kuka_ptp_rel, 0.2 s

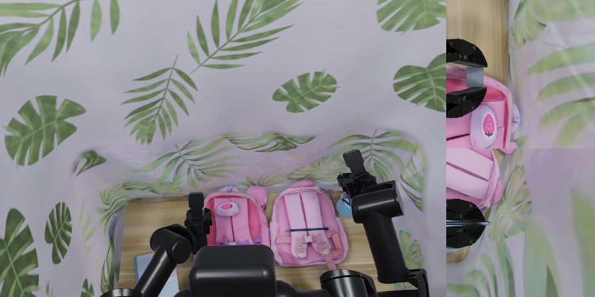R joints 0 -39 -9 -116 -9 74 27, 466 -439 222, 57 1 -82, 25 -95 16, 5. L joints -3 17 -32 -106 51 47 51, 422 83 106, 61 -2 -79, -4 -100 -1, 35. Camera -46 22 1474, 47 -3 -88, -8 -100 -1

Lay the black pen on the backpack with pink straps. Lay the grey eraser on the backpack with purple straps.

R: PTP_REL {A1 -0.13, A2 -3.06, A3 3.76, A4 -0.46, A5 0.19, A6 -0.49, A7 1.39}
R: GRIP(0.0)
L: PTP_REL {A1 0.45, A2 -0.94, A3 -2.14, A4 -0.43, A5 -0.45, A6 -0.44, A7 0.85}
L: GRIP(24.1)
